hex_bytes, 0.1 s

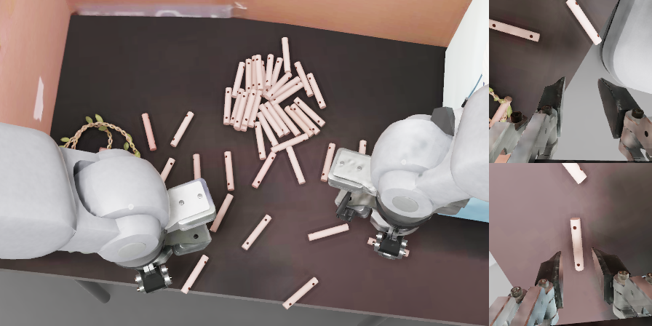R 206 978 236, 10 99 -4, 34 1 94, 30. L -118 932 186, 1 100 -1, 35 -1 -94, 31. Camera 1014, 0 94 34, 100 0 0

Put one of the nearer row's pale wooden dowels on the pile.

7FF7F680480180380AA7D7F88047FD800800800A8B
